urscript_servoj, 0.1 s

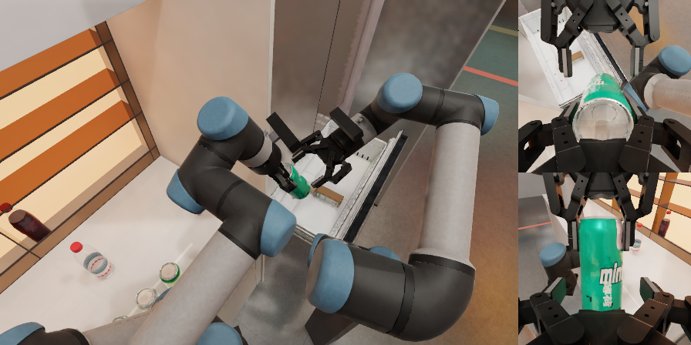R joints -224 -118 103 -19 -53 202, 246 -97 714, -5 89 -45, 100 6 0, 85. L joints -243 -120 105 -102 -102 21, 240 -36 737, 3 -50 -87, -100 -6 0, 56. Camera -126 198 1313, 55 -25 -79, -41 -91 0
servoj([-3.9171, -2.0675, 1.8013, -0.3343, -0.9294, 3.5301]) # right
rq_move(1) # right
servoj([-4.2365, -2.0991, 1.8266, -1.7829, -1.7732, 0.3654]) # left
rq_move(88) # left

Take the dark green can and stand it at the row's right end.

servoj([-3.9227, -2.0623, 1.7961, -0.3290, -0.9364, 3.5254]) # right
rq_move(0) # right
rq_move(209) # left
